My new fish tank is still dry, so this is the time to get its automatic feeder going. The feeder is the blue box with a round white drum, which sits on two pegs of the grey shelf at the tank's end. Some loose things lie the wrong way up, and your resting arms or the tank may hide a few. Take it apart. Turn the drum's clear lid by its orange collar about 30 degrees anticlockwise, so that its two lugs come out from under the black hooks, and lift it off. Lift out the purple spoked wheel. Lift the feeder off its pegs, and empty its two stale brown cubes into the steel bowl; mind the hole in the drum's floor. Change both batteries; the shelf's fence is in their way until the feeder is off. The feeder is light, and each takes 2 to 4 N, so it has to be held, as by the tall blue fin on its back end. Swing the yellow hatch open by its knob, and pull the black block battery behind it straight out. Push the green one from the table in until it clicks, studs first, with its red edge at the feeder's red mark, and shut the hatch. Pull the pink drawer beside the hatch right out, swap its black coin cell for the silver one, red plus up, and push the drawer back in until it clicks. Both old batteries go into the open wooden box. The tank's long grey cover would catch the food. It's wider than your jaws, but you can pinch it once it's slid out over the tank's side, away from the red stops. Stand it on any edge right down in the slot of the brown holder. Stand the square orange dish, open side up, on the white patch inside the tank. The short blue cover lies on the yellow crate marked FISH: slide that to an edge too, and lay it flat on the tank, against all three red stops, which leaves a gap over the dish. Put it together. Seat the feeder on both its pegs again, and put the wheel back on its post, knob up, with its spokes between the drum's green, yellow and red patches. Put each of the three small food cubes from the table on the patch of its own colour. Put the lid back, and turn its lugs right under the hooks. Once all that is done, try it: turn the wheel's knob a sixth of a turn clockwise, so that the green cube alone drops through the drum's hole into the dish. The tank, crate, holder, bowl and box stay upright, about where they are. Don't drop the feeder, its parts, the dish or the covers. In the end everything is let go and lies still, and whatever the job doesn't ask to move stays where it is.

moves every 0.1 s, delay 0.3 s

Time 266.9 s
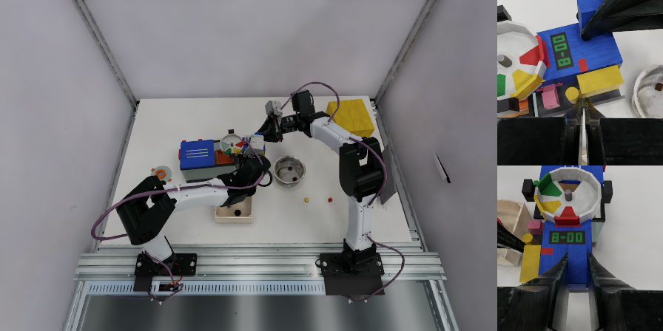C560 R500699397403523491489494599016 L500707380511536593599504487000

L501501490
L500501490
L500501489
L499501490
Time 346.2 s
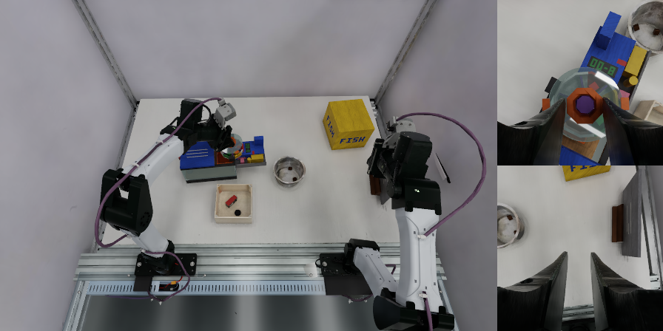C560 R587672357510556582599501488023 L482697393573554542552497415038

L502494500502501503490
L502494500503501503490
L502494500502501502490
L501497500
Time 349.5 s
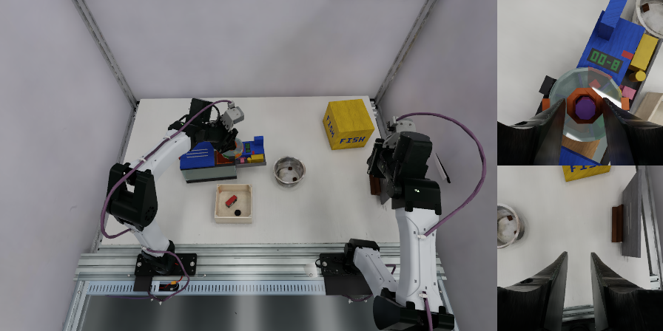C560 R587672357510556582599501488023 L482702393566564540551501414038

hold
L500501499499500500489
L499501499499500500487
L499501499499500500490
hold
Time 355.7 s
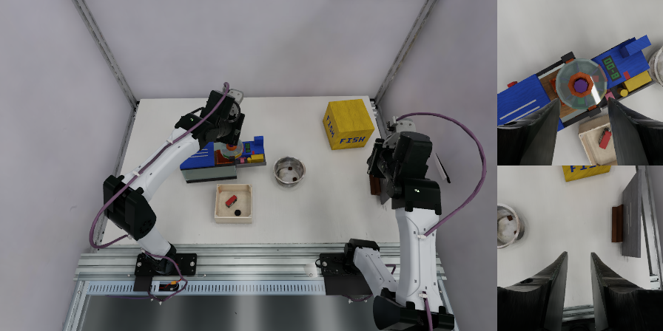C560 R587672357510556582599501488023 L482684390518569570597501475048

L493515508505478500495
L494508507505483500500
L494503506505488501500
L494501505505491502500
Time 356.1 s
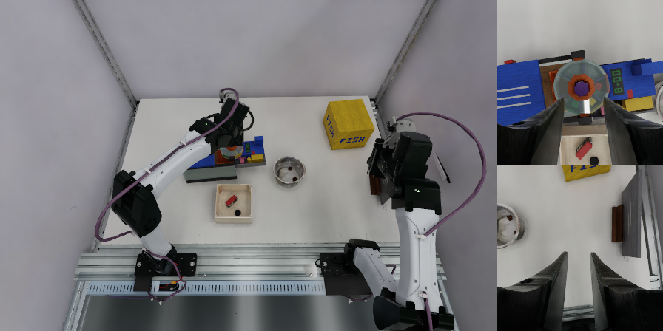C560 R587672357510556582599501488023 L481690391501569573600500499040

L494500505505493503500
L494499504505494503500
L494499504504494503500
L494499504504495503500
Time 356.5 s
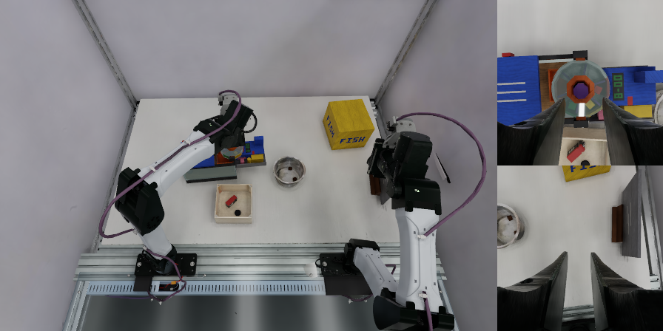C560 R587672357510556582599501488023 L481691391496568573600498507038

L495500504504496503500
L495500504503497502500
L497499503502498501500
L500497504
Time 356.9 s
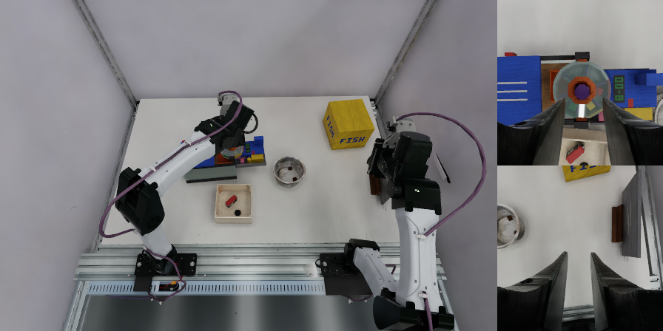C560 R587672357510556582599501488023 L481691392494567574600499510038

L501497503
L502497503
L502498502
L502498502
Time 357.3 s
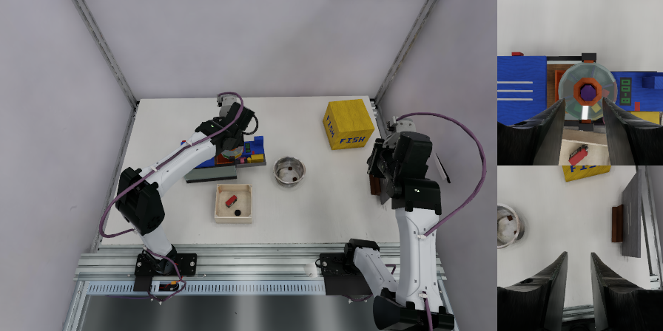C560 R587672357510556582599501488023 L479692392490566574599501512038

L501498501
hold
L501498500
L501498500
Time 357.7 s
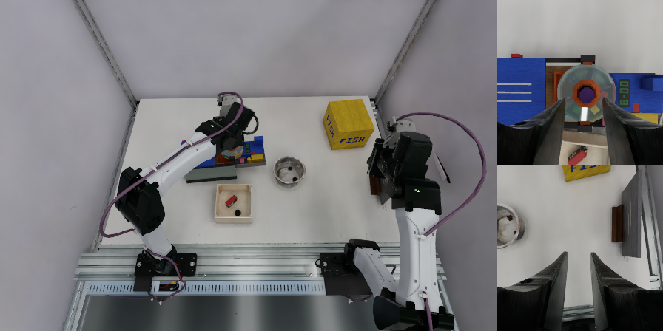C560 R587672357510556582599501488023 L480692392490566575599500512038

L501498500
L501498500
L501498500
L501498500
L501498500
L502503504502501499500
L503507506
L504510507503501498500
L502515504
L500520501
L499520500498502502500
L498517500498502502500
L497518499498502503500
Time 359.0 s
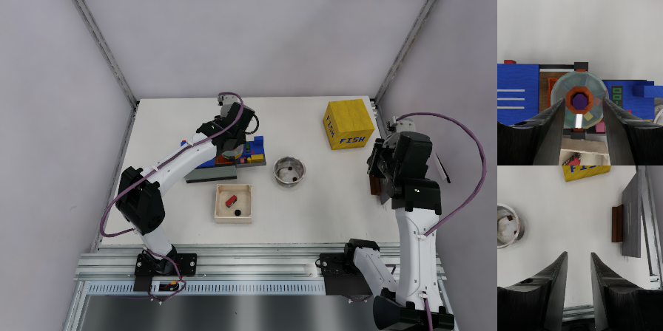C560 R587672357510556582599501488023 L481692394493563577599497512038

L495519498497501504500
L494518498497501504500
L495515498497501504500
L495514498497501504500
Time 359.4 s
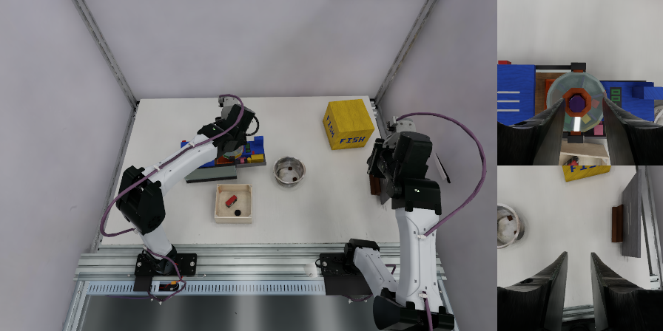C560 R587672357510556582599501488023 L482694395493563578599496512038

L495513498497501504500
L495513498497501504500
L494512498498501503500
L494511497498501503500
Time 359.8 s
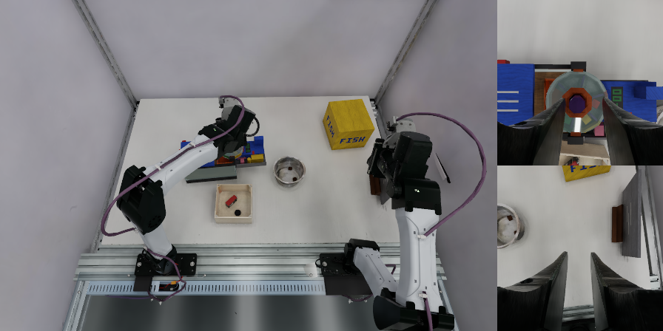C560 R587672357510556582599501488023 L482695395493563577599496512038

L495508498
hold
L501498500
L501498500
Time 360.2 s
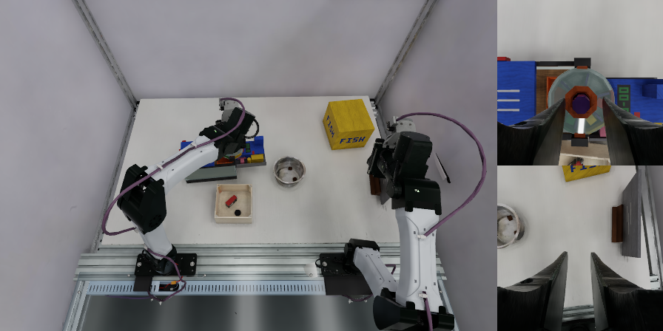C560 R587672357510556582599501488023 L481698394492564576599500511038

L501498500
L501498500
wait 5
L500499500500500500462
L500498500500500499462
L500498500500500500476
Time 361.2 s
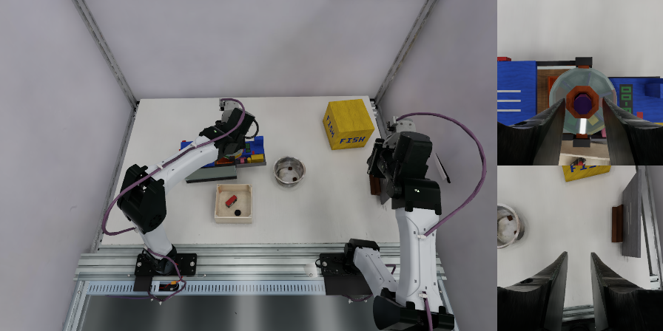C560 R587672357510556582599501488023 L481698394492565576599500511038

L501499500500500499483
L501499500500500499483
L501499500500500499483
hold
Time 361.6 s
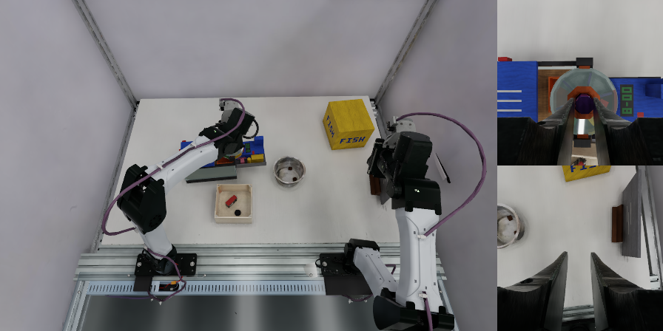C560 R587672357510556582599501488023 L480698394492565576599500511017

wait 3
L497500498500492501490
L492501496499484502490
L493500496499480502490
L494501498500479503490
L496500498501482503490
L496500499502485502490
L497500499502489501490
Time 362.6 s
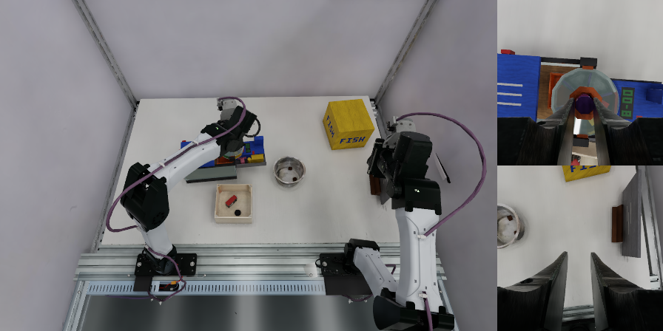C560 R587672357510556582599501488023 L480698394485566574598499521017

L499499500502491501490
L499499500502494502490
L500499500502495503490
L500499500502497503490
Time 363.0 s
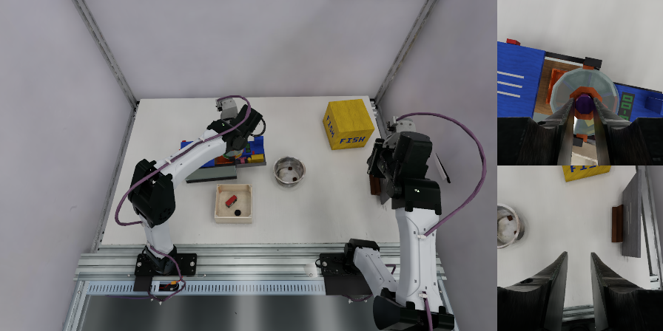C560 R587672357510556582599501488023 L480698394477566571595498532017

L500499500502497503490
L500499500502498503490
L500499500502498503490
L500499501502498503490
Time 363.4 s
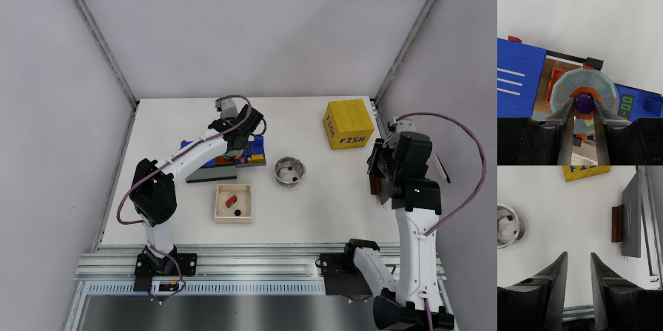C560 R587672357510556582599501488023 L479698394476567571594498534017

hold
hold
hold
hold
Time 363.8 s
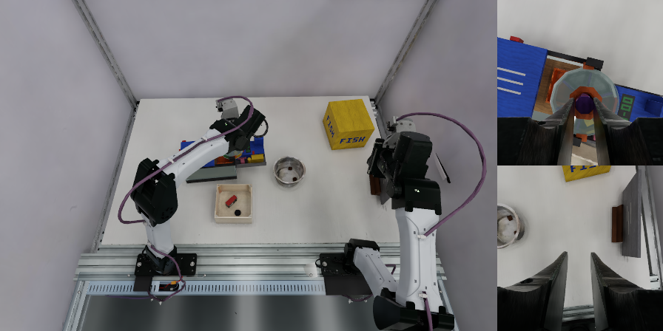C560 R587672357510556582599501488023 L480698394473565571593500536017

hold
L499500501500500500537
L499500501500500500537
L499500501500500500533
hold
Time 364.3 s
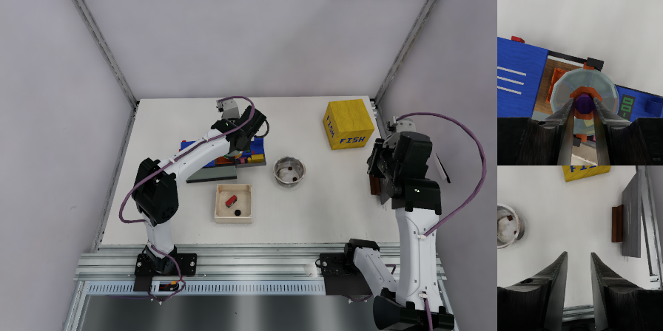C560 R587672357510556582599501488023 L480698394473565571593500536018

hold
hold
hold
L502502502500503499500
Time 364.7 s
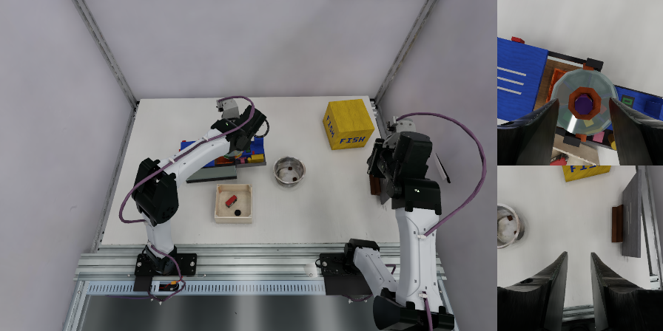C560 R587672357510556582599501488023 L480698394473564571593500536053

L504504503501506499500
L504507502501509499500
L501511499500511500500
L499509496499510500500
L498500496500509499500
L498495497500508498500
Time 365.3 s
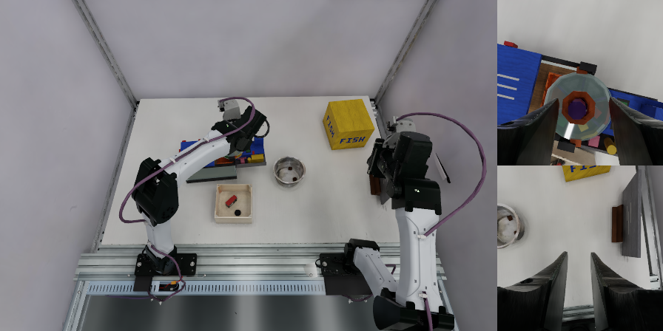C560 R587672357510556582599501488023 L481700396475563573594499533053

L496497495499507499500
L497498495499506499500
L497498494499505499500
L498496494499504499500
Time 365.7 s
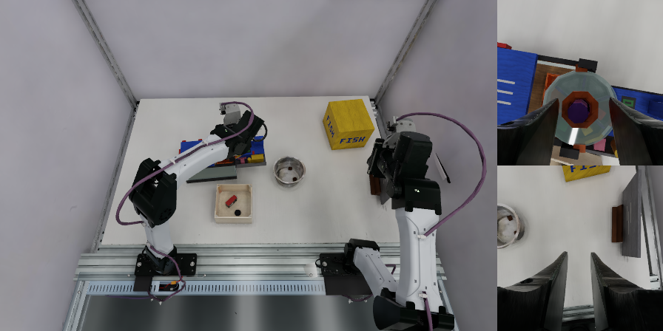C560 R587672357510556582599501488023 L481702396478563575596500528053

L498496494498504499500
L498496494498503499500
L498496494498503499500
L498497494499503499500
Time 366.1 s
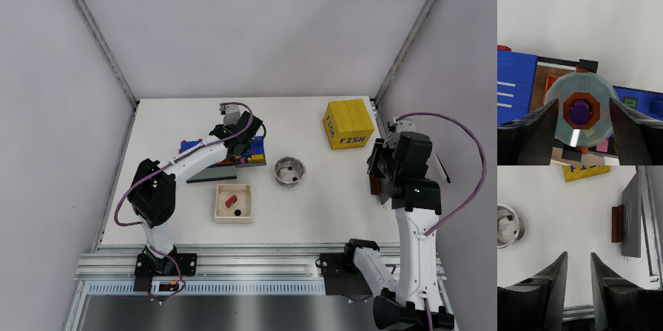C560 R587672357510556582599501488023 L480703396479563575596501526053

L497498496
L498501497
hold
L501503501
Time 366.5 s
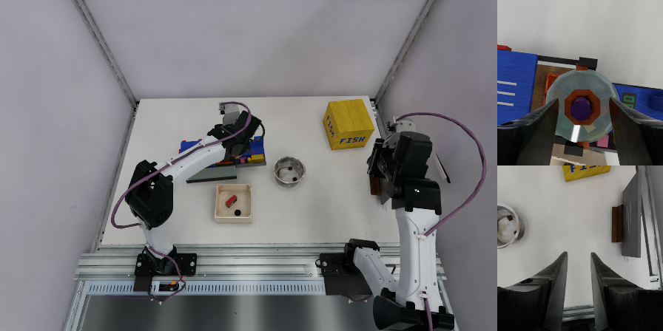C560 R587672357510556582599501488023 L480702395482563575597500524053

L501502501
L501501501
L501501501
hold
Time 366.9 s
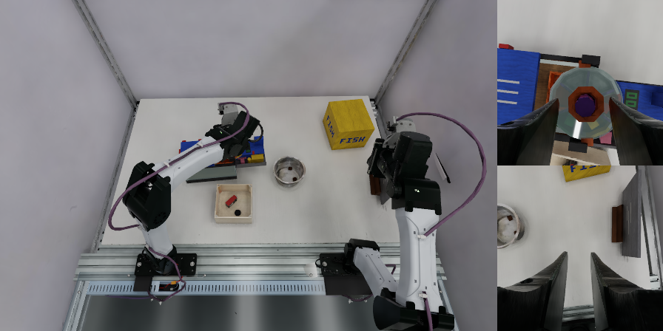C560 R587672357510556582599501488023 L480701394482564575597500523053

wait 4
L500502500500500500490
L500502500500500500490
L500502500500500500492
hold
hold
hold
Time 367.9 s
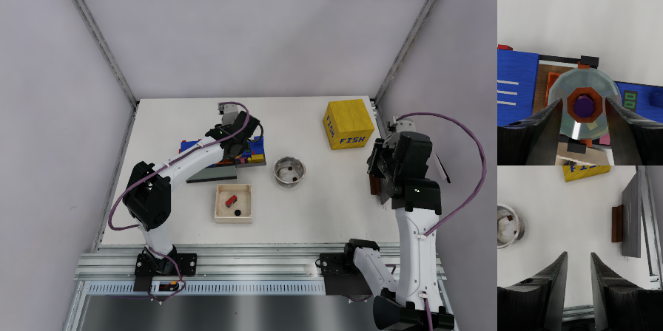C560 R587672357510556582599501488023 L480701394483564575597499523044

L500501500499500500494
L500500500499500500495
hold
hold
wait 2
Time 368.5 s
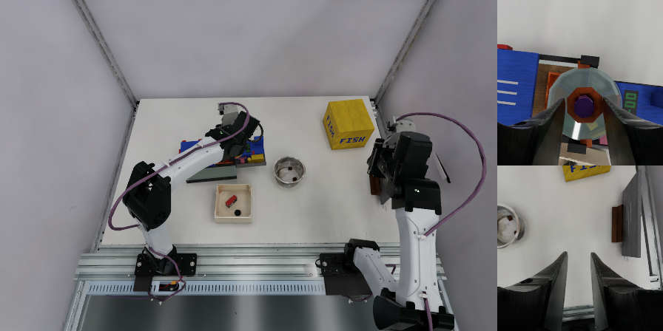C560 R587672357510556582599501488023 L480702394483564575597499523039

L501500501500502500500
L503499501500505499500
L503499501500506500500
L503499502501507500500
L502499501501508499500
L502498501502508499500
L503495500502509498500
